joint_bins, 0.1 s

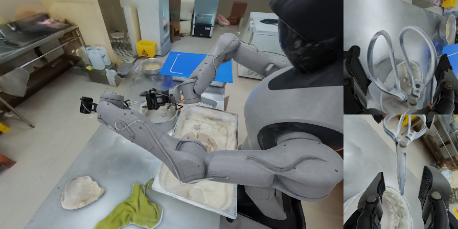R joints 21 -76 -21 -95 -34 42 44, 583 62 282, 91 29 -31, 42 -57 70, 50. L joints 10 -80 -68 -43 23 24 -63, 716 127 268, 59 -52 -62, 11 -71 69, 95. Camera 252 495 773, 25 -62 -75, -93 -38 0

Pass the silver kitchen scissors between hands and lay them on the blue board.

125 125 130 136 127 124 127 106 128 128 128 128 128 128 128 113
